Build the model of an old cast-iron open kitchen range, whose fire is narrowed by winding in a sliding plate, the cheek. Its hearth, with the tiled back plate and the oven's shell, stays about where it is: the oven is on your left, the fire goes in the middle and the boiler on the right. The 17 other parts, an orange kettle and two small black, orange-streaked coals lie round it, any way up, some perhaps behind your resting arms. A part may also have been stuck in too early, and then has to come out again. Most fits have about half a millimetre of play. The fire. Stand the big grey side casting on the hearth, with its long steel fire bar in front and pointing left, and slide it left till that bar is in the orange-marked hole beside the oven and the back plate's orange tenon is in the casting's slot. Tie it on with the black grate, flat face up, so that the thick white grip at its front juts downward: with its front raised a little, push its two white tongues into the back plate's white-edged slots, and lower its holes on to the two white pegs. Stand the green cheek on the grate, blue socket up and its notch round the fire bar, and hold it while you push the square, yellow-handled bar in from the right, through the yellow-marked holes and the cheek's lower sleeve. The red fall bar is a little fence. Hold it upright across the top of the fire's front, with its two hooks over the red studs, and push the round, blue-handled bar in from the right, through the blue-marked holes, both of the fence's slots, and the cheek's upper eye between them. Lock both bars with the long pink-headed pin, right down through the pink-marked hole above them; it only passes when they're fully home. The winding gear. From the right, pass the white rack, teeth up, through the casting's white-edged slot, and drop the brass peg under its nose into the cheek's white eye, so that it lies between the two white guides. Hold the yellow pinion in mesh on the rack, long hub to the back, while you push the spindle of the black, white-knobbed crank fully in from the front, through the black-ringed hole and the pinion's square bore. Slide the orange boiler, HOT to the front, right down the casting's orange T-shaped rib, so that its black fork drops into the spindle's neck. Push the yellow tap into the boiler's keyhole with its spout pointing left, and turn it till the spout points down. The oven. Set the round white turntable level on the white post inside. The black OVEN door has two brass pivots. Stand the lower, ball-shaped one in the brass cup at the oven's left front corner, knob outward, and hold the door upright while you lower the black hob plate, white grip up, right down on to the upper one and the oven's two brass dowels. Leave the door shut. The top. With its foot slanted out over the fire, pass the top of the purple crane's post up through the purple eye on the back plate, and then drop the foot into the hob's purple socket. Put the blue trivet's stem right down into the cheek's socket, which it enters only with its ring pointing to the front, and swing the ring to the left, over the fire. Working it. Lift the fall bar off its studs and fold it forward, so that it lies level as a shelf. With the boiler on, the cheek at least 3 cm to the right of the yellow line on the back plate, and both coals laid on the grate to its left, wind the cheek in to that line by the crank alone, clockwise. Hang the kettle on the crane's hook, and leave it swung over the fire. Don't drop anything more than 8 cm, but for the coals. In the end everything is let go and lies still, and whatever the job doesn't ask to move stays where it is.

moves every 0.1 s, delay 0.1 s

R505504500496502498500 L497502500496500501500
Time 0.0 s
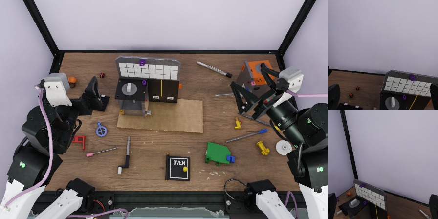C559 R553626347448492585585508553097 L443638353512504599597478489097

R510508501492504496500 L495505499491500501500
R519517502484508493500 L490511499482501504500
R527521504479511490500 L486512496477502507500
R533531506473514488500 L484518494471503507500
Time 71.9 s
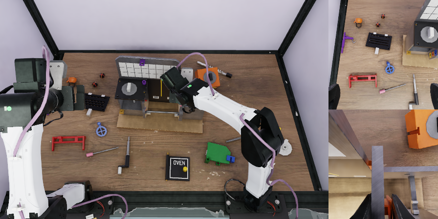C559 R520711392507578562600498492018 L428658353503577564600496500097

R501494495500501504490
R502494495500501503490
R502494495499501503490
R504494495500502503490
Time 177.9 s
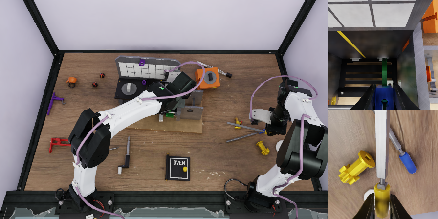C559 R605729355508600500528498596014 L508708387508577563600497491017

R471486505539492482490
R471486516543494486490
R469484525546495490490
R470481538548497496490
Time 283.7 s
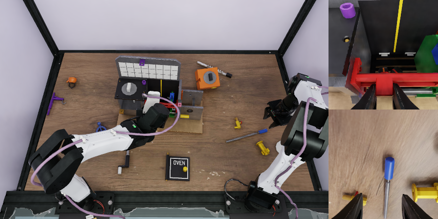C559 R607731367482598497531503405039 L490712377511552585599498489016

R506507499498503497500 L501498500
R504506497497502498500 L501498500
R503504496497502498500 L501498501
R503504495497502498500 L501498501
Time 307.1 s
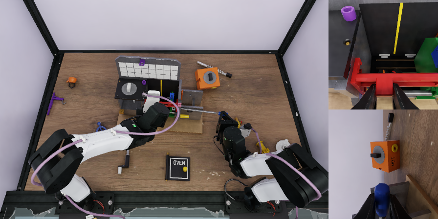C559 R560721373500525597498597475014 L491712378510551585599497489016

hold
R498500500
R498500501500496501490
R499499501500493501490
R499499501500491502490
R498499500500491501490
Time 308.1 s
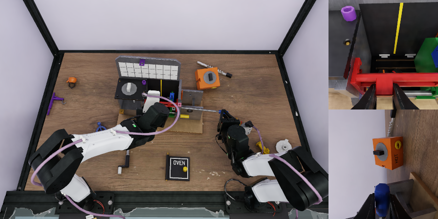C559 R560719374495524597496597475014 L491712378510551585599497489016

R498505496499496498490
R498506496499496498490
R498506496499496498490
R498505496499496498490
R498505496499496498490
R498505496499496498490
R498506496499496498490
R498506496499496498490
R498505496499496498490
R498505496499496498490
R498505496499496498490
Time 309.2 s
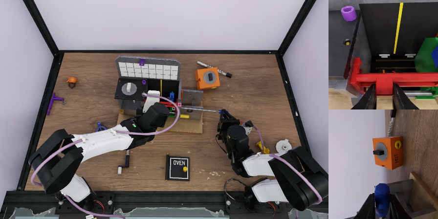C559 R560719375494524597496597475014 L491712378510551585599497489016

R498505496499496498490
R498505496499497498490
R498505496499497498490
R498505496499497498490
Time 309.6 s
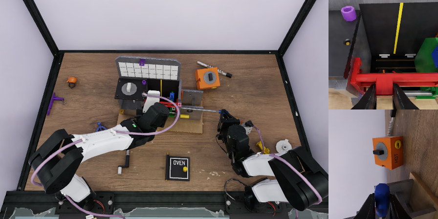C559 R560719375494524597496597475014 L491712378510551585599497489016

R499505496499497498490
R499505496499497498490
R499505496499497498490
R498505496499497498490
R498505496499497498490
R498505496499497499490
R498508495498497498490
R498511494497496498490
R497512493497496497490
R498512493497496497490
R497512494497496497490
R499511494498497497490
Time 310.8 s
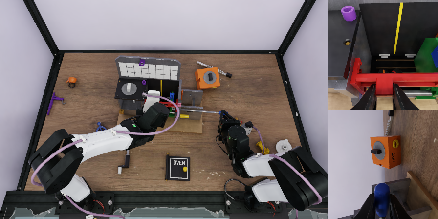C559 R560721374493526596498597474014 L491712378510551585599497489016

R496505498499498499490
R494499502501500500490
R497499501
R498500501500501500490
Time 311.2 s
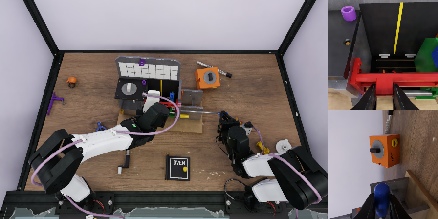C559 R559721374492526596499597474014 L491712378510551585599497489016

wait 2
R498500501
R498500501
R498500501
R498500501
R498500501
R498500501
R498500501
hold
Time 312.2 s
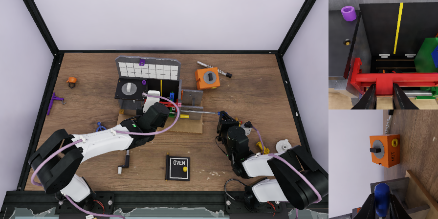C559 R559721374493526596499597474014 L490712378510551585599497489016

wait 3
R497500501
R494499501501500501490
R492497502501499502490
R492496502
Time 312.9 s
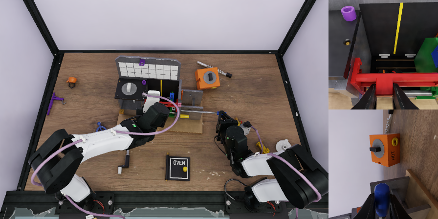C559 R558721374493526596499597474014 L490712378510551585599497489016

R492494502502499502490
R494495502502499502490
R492495502502499503490
R491495501502499503490
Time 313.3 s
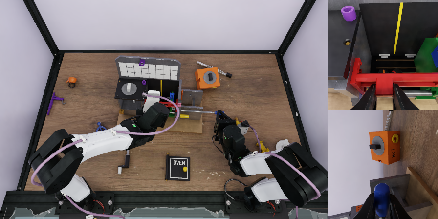C559 R556721374492526596499596474014 L490712378510551585599497489016

R490494501502499503490
R488494502502499502490
R500500500500500500490
R500500500
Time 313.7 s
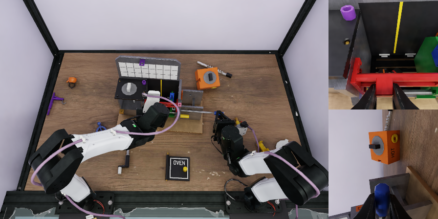C559 R555721374493526596499596474014 L491712377511552585599498489016

R502500499
R502500499
R501500499
R500499499
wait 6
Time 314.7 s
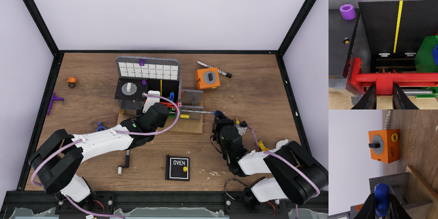C559 R555721374493526596499596473014 L491712377511552585599498489016

hold
hold
hold
R500500500501500500507 L501500499
R500500500500500500500 L503502497500502499490
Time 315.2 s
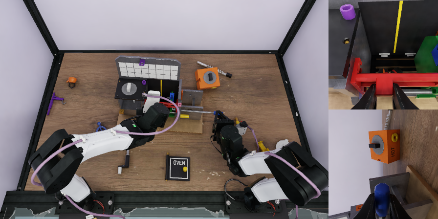C559 R555721374493526596499596473014 L491712377511552585599498489016

R497500500 L502502497
R494499500500499500500 L502502497
R491499500 L503501497
R488499501500497501500 L503501497
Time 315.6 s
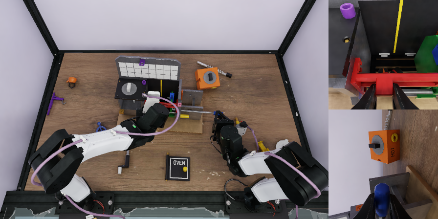C559 R555721374494526596499596473014 L490712377511552585599497489016

R490499501 L503500498
R490500502 L503501498
R488500502 L503501498
R487500502 L503500498
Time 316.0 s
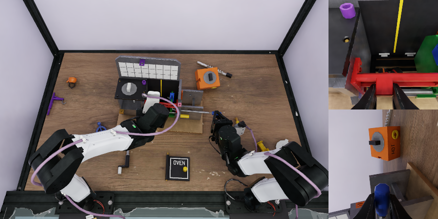C559 R553721374492526596499596473014 L490712377511552585599497489016

R487500502 L503500498
R489500503 L503501497
R491500503 L503500498
R491500503 L503501497
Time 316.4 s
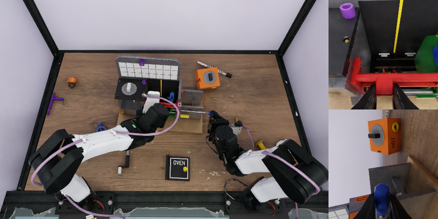C559 R549721374490527596499596473014 L490712377511552585599497489016

R491500503 L502501498
R492500503 L502501498
R492500503 L503501497
R492500503 L503500497
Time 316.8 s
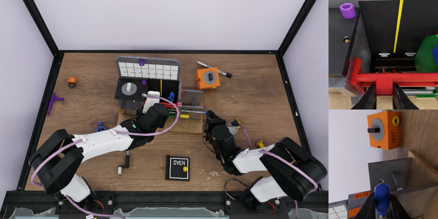C559 R546721374489527596500596473014 L490712377511552585599497489016

R492500503 L503500498
R492500503 L502501498
R492500503 L503501497
R493500503 L503500497
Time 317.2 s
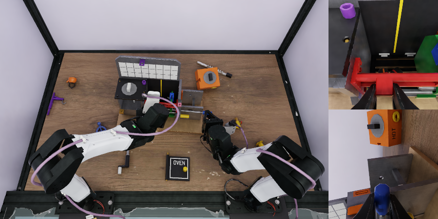C559 R543721374489527596500596473014 L490712377511552585599497489016

R492500503 L503501497
R492500503 L503500498
R492500503 L502500498
R491500504 L503501497
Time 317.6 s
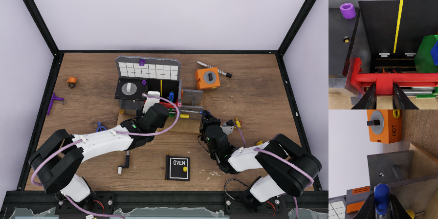C559 R541721374489527596500596473014 L490712377511551585599497489016

R490500504501501501500 L503500497
R491500504 L503501497
R491500503 L503501498
R492500503 L503501497
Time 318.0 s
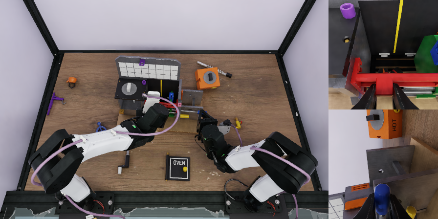C559 R538721375488527596499596473014 L490712377511551585599497489016

R492500503 L503500497
R491500503 L503500498
R490500503 L503500498
R492500503 L503501498
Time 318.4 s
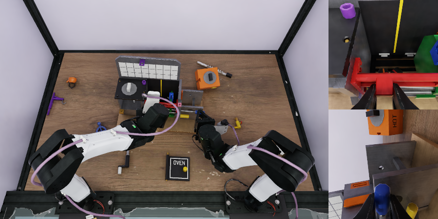C559 R536721375488527596499596473014 L490712377511551585599497489016

R491500503 L503501497
R490500503 L503501497
R491500503 L503500497
R490500503 L503501498
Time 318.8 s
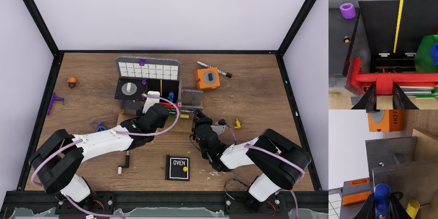C559 R533721375489526596499596473014 L490712377511551585599497489016

R490500502 L503500498
R490500502 L503500497
R491500503 L503500498
R492500504501503501500 L503501498
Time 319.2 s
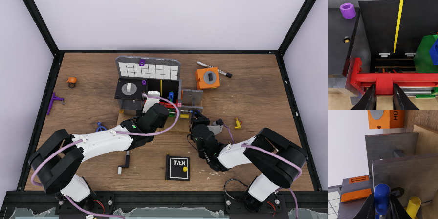C559 R532721375490526596499596474014 L490712377511551585599497489016

R489500504 L502501498
R488500503 L503500497
R492500503 L503500498
R495500503 L503500498
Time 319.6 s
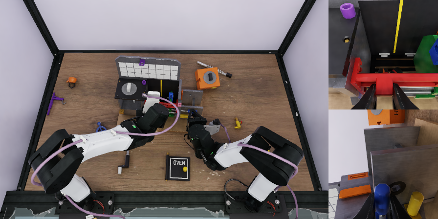C559 R529721376490526596499596474014 L490712377511551585599497489016

R496500503 L503500497
R496500503 L503501497
R498500502 L502501498
R498500502 L503501497
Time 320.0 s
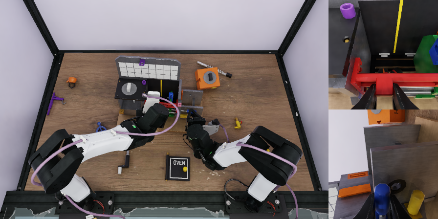C559 R528721376490526596499596474014 L490712377511551585599497489016

R499500502 L503500497
R499500502 L503500497
R499500502 L503501497
R499500502 L502501497
R499500502 L502501498
R499500502 L502501497
R501500502 L503500497
R502499502 L503501497
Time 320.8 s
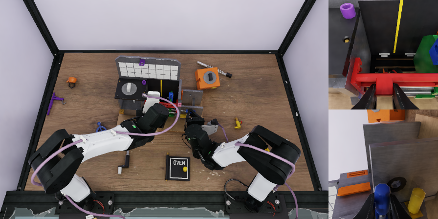C559 R527721376490526596498596474014 L490712377511551585599497489016

R503499501 L503501497
R503499501 L502501498
R503499501 L503500497
R503499501 L503500497
R503500501 L503501497
R503499501 L502501498
R503500501 L502501498
R503500502 L503501497
R503499501 L503501497
R503499501 L503500497
R503500501 L502501497
R503500501 L502501498
R500502501500500499500 L503501497
R498504500 L503501497
R493504500499499499500 L503500497
R490503500499498499500 L503501498
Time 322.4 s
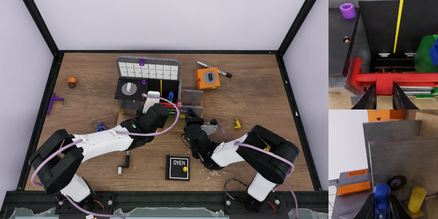C559 R526721376490525596498597474014 L490712377511551585599497489016

R492503500 L503501497
R492504499 L503500498
R489503499499497500500 L503500498
R487503500499497500500 L503501498
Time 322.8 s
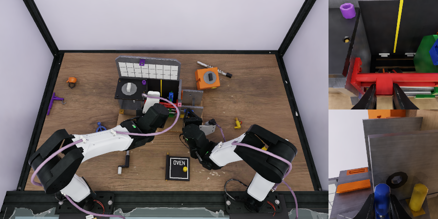C559 R525721376491525596498597475014 L490712377511551585599497489016

R485503500498495500500 L503501497
R482502499498494500500 L503501497
R480502499498493500500 L503500497
R480502499498493501500 L503500498
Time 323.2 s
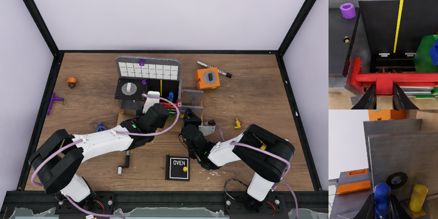C559 R525721376493525597498597475014 L490712377511551585599497489016

R480502499498492501500 L503500497
R480502499498491501500 L503500498
R480502499498491501500 L503500497
R480502499498491501500 L503501497
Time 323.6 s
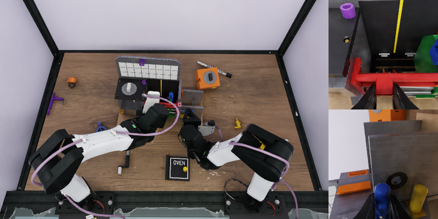C559 R525721376495524597498597476014 L490712377511551585599497489016

R480502499498491501500 L503501498
R480502499498491501500 L503500498
R480502499498490501500 L503501497
R480502499497490501500 L503500497
R480502499497490501500 L503500498
R480502499497490501500 L503500497
R480502499498490501500 L503500497
R480502499497490501500 L503501497
R480502499497490501500 L503500498
R480502499498490501500 L503500498
R480502499498490501500 L503501497
R480502499497490501500 L503500497
R480502499497490501500 L503500497
R480502499497490501500 L503500498
R480502499497490501500 L503500498
R480502499498490501500 L503501497
R480502499498490501500 L503501497
R480502499497490501500 L503500498
R480502499497490501500 L503501497
R480502499497490501500 L503501497
R484502499498491501500 L502501497
R489501499498492501500 L502500496
R495501500498495500500 L503500496
R500501500499497500500 L503501496
R501501500 L502501496
R498501499499496500500 L502501496
R496502499499496500500 L502501496
R493501498498495500500 L502501496
R490501498498493501500 L502501496
R490501498498493501500 L502501496
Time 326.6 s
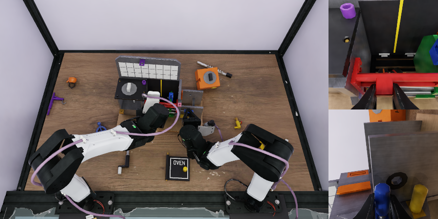C559 R525721376495524597498597476014 L490712377511551585599497489016

R488501498498493501500 L502500496
R485500498498492502500 L502501496
R484500498498491502500 L502501496
R483500498498491502500 L502500497
R483500498498491502500 L502501497
R483500498498491502500 L502501497
R483500498498491502500 L502501497
R483500498498491502500 L502501496
R483500498498491502500 L502501496
R483500498498491502500 L502501497
R483500498498491502500 L502501497
R483500498498491502500 L502500497
R483500498498491502500 L502501497
R483500498498491502500 L502501497
R483500498498491502500 L502500497
R483500498498491502500 L502501497
R483500498498491502500 L502501497
R483500498498491502500 L502501497
R483500498498491502500 L502501497
R483500498498491502500 L502501497
R483500498498491502500 L502501497
R483500498498491502500 L502501497
R483500498498491502500 L502501497
R483500498498491502500 L502501497
R483500498498491502500 L502500497
R483500498498491502500 L502501497
R491499499498493501500 L496501501500498502490
R498498500499494501500 L490500504501495502490
R506499501499497500500 L490500504500495502490
R513500501499500499500 L491501504500495502490
R514500501499501498500 L491501504500496502490
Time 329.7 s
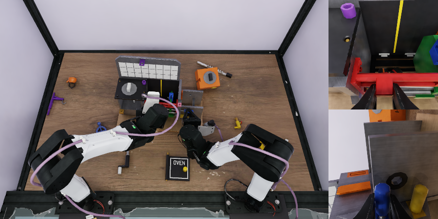C559 R525721376495524597498597476014 L490712377511551585599497489016

R511500500499500499500 L491500504500496502490
R510501499499499498500 L491500504500496502490
R506500499499498499500 L491500504500495502490
R503500498499497499500 L491500504500496502490
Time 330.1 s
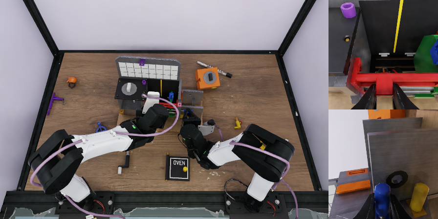C559 R524721376493525597497597475014 L490712377511551585599497489016

R503500498 L491500504501496502490
R501500498500497499500 L491500504501496502490
R499499498499496499500 L491500504501496502490
R500500499499497499500 L491500504501496502490
R498500499499496499500 L491500504501496502490
R496499498499496500500 L491500504500496502490
R496499499499497499500 L491500504500496502490
R497499500 L492500504500496502490
R497499500 L492500503501496502490
R498499499 L492500503500496502490
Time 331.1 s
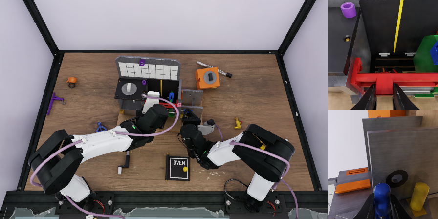C559 R524721377492525596497597475014 L490712377511551585599497489016

R498499499 L492500504500496502490
R498499499 L492500504500496502490
R498499499 L492500504501496502490
R498499499 L492500503500496502490
R498499499 L492500504500496502490
R498499499 L492500504500496502490
L492500504500496502490
L493500503501496502490
L493500503501496502490
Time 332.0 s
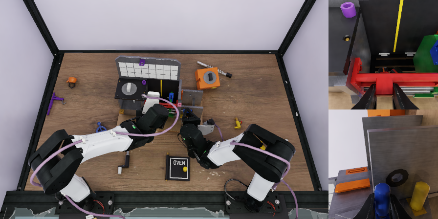C559 R524721377492526596498597474014 L490713377511551585599497489016

L493500503501497502490
L493500503501496502490
L493500503501496502490
L493500503501497502490
L493500504501496502490
L493500504501496502490
L493500503501497502490
L493500503501497502490
L493500503501497502490
L494500503501497502490
L493500503501497502490
L494500503501497502490
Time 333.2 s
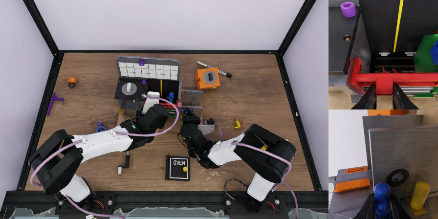C559 R524721377491526596499596474014 L490713377511551585599497489016

L494500503501497502490
L494500503501497502490
L494500503501497502490
L494500503501497502490
R504500501501503501500 L496500502500498501490
R507500503502505501500 L498500501500499501490
R510500504503507501500 L500500500500500500490
R508500504503507501500
R506499504503507501500
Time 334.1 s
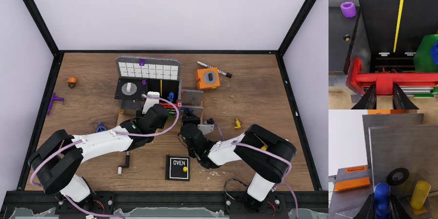C559 R523721377490526596499596474014 L490713377511551585599497489016

R504499505503507501500
R502499505503507501500
R502499505503507501500
R503499505502507501500
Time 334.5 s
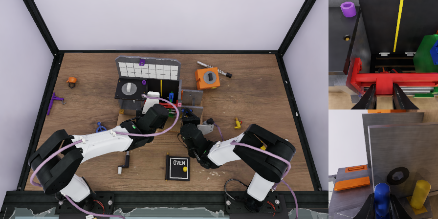C559 R523721377490526596499597474014 L490713377511551585599497489016

R503499505502507501500
R503499505502507501500
R504499505502507501500
R504499505502507501500
R504499505502507501500
R504499505502507501500
R504499505502507501500
R504499504502507500500
